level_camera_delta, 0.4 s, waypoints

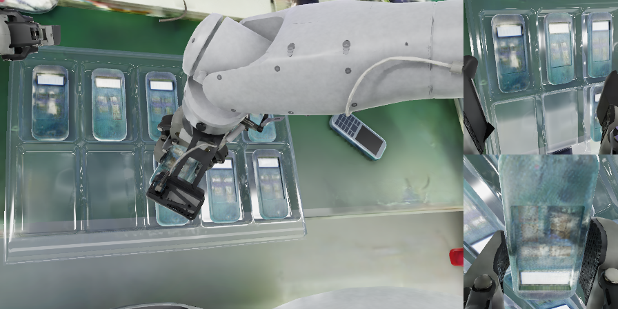R 140 634 217, -1 99 -14, -91 5 41, 53. L -89 495 298, 28 78 56, 92 -38 6, 76. Camera 704, 31 89 33, 94 -33 0

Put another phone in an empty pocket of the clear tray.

R439512473501467504459 L500500500500500500499
